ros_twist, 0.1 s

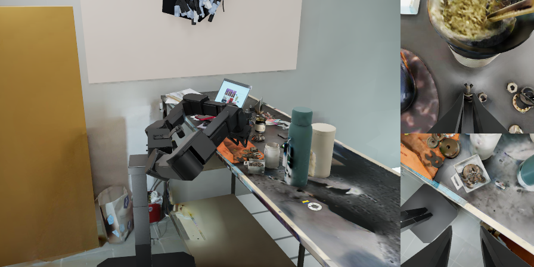R 451 -277 164, 30 30 -90, 70 -71 0, 36. L 635 305 16, 57 8 -81, 13 -99 0, 11. Base. Camera 78 -1732 756, 13 93 -34, 99 -13 0

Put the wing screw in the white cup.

right_twist: {linear: {x: 0.000, y: 0.000, z: 0.000}, angular: {x: 0.00, y: 0.00, z: 0.00}}
right_gripper: {position: 0.036}
left_twist: {linear: {x: 0.000, y: 0.000, z: 0.000}, angular: {x: -0.01, y: 0.02, z: 0.00}}
left_gripper: {position: 0.004}
cmd_vel: {linear: {x: 0.000, y: 0.000}, angular: {z: 0.00}}
